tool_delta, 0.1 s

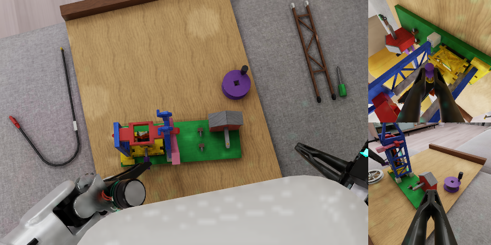R 190 626 82, -78 25 58, 60 0 80, 0. L -71 691 63, 59 61 52, -70 71 -4, 9. Camera 781, 0 98 20, 100 0 0

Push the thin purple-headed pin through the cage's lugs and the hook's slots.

R500500500500500500500 L498500501500500500491
